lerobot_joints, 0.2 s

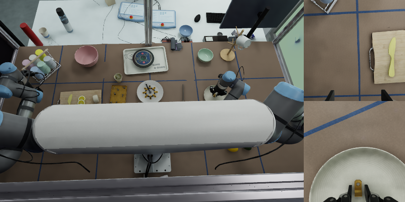R joints 50 -90 95 -61 121 73, 443 -537 25, 0 0 -100, -39 -92 0, 28. L joints -87 -80 -104 -80 -135 4, 390 809 215, -13 2 -99, -4 -100 -2, 88. Camera -165 23 1438, 37 -2 -93, -4 -100 1
{"right_j1.pos": 50.1, "right_j2.pos": -90.5, "right_j3.pos": 94.9, "right_j4.pos": -61.3, "right_j5.pos": 121.1, "right_j6.pos": 73.2, "right_grip.pos": 32, "left_j1.pos": -86.7, "left_j2.pos": -80.3, "left_j3.pos": -104.0, "left_j4.pos": -80.3, "left_j5.pos": -135.2, "left_j6.pos": 4.0, "left_grip.pos": 100}

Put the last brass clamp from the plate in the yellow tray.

{"right_j1.pos": 50.0, "right_j2.pos": -90.5, "right_j3.pos": 94.9, "right_j4.pos": -61.1, "right_j5.pos": 121.0, "right_j6.pos": 73.4, "right_grip.pos": 29, "left_j1.pos": -86.7, "left_j2.pos": -80.3, "left_j3.pos": -104.0, "left_j4.pos": -80.3, "left_j5.pos": -135.2, "left_j6.pos": 4.0, "left_grip.pos": 100}
